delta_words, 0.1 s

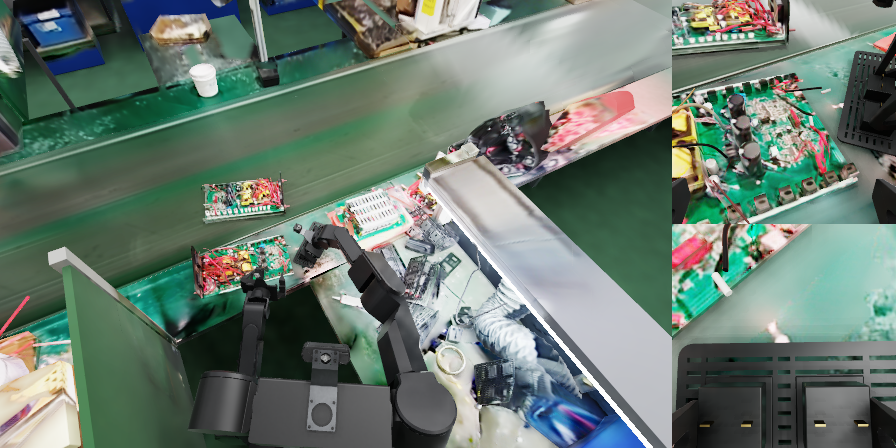R -70 1193 689, -43 88 22, 39 -4 92, 89. L -205 1131 545, 6 38 92, 100 -2 -6, 99. Camera 1227, 2 83 56, 100 -3 0

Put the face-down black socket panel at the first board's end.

R right 2 down 3 away 2 tipright 1 close 15 L down 2 near 1
